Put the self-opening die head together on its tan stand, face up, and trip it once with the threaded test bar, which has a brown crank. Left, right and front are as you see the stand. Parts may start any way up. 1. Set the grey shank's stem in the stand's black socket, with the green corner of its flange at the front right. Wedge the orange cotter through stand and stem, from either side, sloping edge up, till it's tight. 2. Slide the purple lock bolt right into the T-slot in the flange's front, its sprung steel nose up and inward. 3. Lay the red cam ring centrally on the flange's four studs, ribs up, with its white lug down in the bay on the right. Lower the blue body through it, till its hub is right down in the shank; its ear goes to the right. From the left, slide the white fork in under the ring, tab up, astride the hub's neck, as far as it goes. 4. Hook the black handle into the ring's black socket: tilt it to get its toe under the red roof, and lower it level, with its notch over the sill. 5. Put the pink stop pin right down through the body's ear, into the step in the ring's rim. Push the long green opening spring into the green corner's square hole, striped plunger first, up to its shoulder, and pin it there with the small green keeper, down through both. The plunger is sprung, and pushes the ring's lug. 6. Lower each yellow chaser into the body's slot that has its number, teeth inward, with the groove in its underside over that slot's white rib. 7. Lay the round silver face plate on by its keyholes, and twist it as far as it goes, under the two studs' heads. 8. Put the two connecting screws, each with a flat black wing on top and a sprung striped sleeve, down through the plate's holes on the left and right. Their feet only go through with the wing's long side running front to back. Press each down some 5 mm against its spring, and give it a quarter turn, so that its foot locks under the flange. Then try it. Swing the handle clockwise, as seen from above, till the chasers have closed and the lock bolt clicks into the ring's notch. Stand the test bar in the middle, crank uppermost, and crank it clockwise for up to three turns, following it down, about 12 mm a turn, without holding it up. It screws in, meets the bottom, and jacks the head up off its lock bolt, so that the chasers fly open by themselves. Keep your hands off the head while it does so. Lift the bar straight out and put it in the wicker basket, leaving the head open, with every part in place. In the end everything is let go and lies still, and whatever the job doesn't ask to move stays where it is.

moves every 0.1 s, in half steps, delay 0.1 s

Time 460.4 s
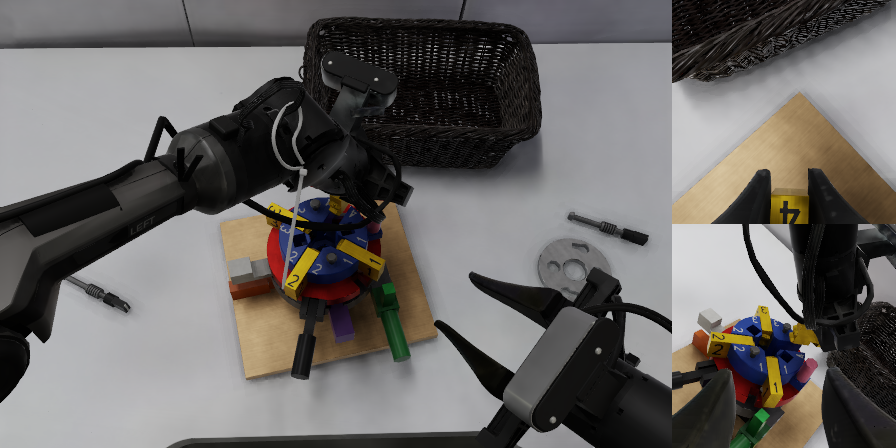C561 R524612297434531568557463573039 L507642345526586544587499451014

R500516500 L496526499
R499516499 L493516502500502500490
R500516500 L493512499
R500516500 L493510499
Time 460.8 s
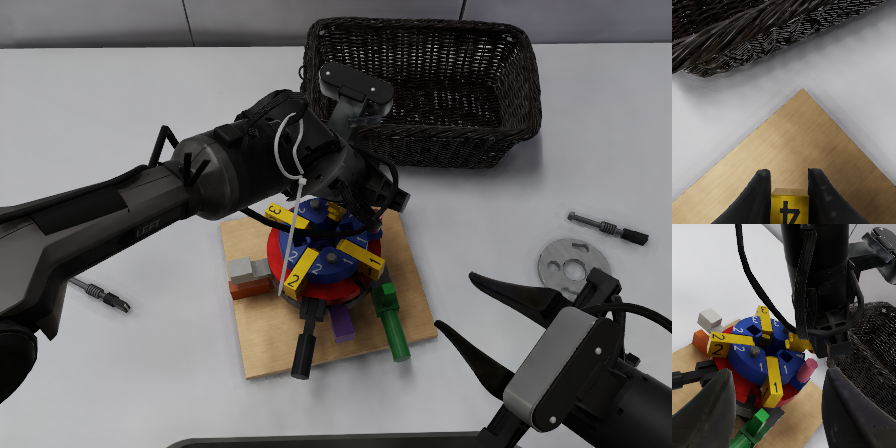C561 R524612297434531568557463573039 L507645346527586545587499451014

R500516500 L490510499
R500516500 L487510502
R500516500 L486510501
R500516500 L485510502
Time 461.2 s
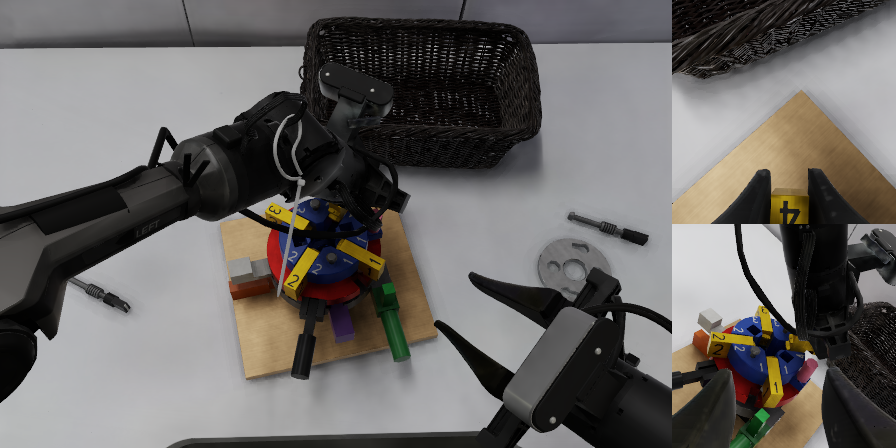C561 R524612297434531568557463573039 L507645346527585544587498451014

R500516500 L489510501
R500516500 L494512497
R500516500 L496510496
R501514501 L497510494
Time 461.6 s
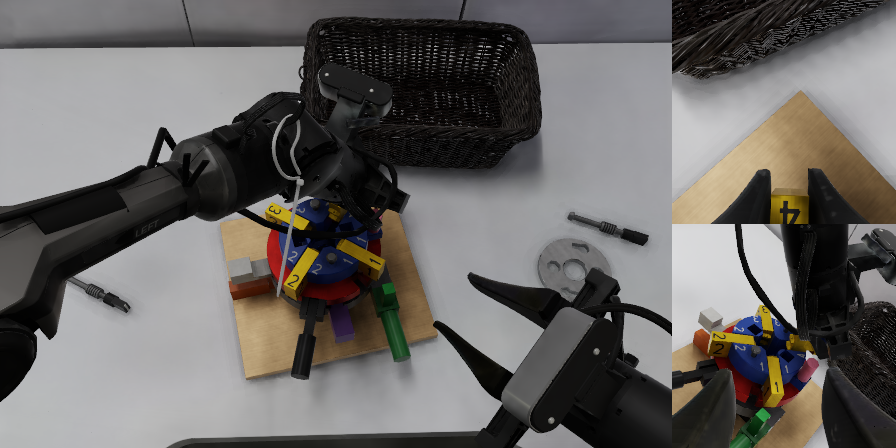C561 R524612297434532568557463573039 L507645346527585544587498450014

R501512501 L497510494
R501512501 L497510494
R500512500 L497510494
R500512500 L496510496
R500512500 L496510496
R501512501 L496510496
R501512501 L497510494
R500512500 L497510494
R500512500 L496510496
R500512500 L496510496
R501512501 L496508496
R500512500 L496508496
R501512499 L496508496
R501512499 L497498494
R500512500 L498484493499504504490
R501512501 L498486493499504504490
R501512501 L498490493
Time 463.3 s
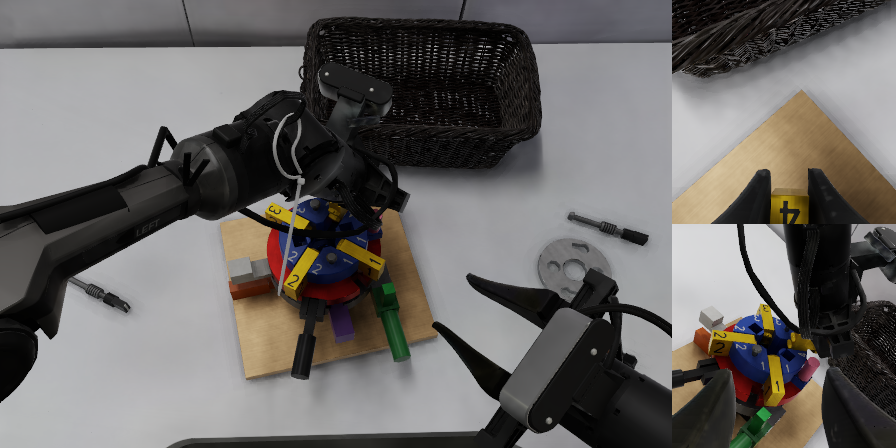C561 R523613297434532568557463573039 L507644346526586544587498451014

R501512501 L498494493
R500512500 L497494494
R500512500 L497494494
R501512499 L497494494
R501510501 L500494494
R501510501 L500494494
R501510501 L498496496
